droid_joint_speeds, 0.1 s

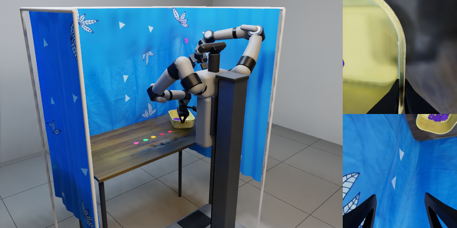R joints -148 58 -119 -106 -17 -34 -59, 362 -245 438, 49 -39 -78, 35 91 -24, 59. L joints -48 5 -83 -95 -29 56 -65, 371 -127 63, 12 -7 -99, -87 48 -14, 6. Camera -1081 1152 824, 73 -59 -34, -63 -78 0

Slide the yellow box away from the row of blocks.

[0.00, 0.00, 0.00, 0.00, 0.00, 0.00, 0.00, 0.33, 0.01, -0.04, 0.05, 0.08, 0.01, -0.03, -0.04, 0.99]
